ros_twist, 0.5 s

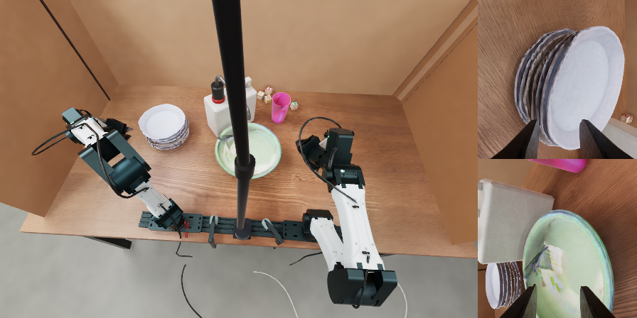R 250 -184 233, 73 36 -58, -32 -58 -75, 30. L 304 476 163, 66 -17 -73, 67 -29 68, 30. Camera -187 6 878, 49 3 -87, 7 -100 1

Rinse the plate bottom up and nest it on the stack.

right_twist: {linear: {x: 0.000, y: 0.000, z: 0.000}, angular: {x: 0.00, y: 0.00, z: 0.00}}
right_gripper: {position: 0.030}
left_twist: {linear: {x: 0.000, y: -0.001, z: 0.000}, angular: {x: -0.01, y: -0.01, z: 0.00}}
left_gripper: {position: 0.030}
